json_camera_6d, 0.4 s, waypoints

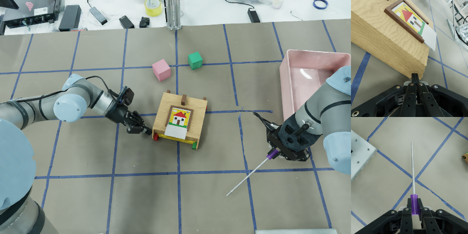R 297 109 656, -12 57 82, -63 -68 37, 15. L -101 55 821, 77 53 36, 6 50 -86, 0. Camera 801, -4 -41 -91
{"right": {"position": [0.297, 0.109, 0.656], "rotation": [-0.765, 0.469, -0.442, -0.632, -0.679, 0.374], "gripper": 0.015}, "left": {"position": [-0.101, 0.055, 0.821], "rotation": [0.634, -0.686, -0.358, 0.056, 0.502, -0.863], "gripper": 0.000}}

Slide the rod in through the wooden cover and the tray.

{"right": {"position": [0.292, 0.129, 0.742], "rotation": [-0.822, -0.309, -0.479, 0.122, -0.916, 0.383], "gripper": 0.000}, "left": {"position": [-0.101, 0.055, 0.821], "rotation": [0.634, -0.686, -0.357, 0.056, 0.501, -0.864], "gripper": 0.000}}
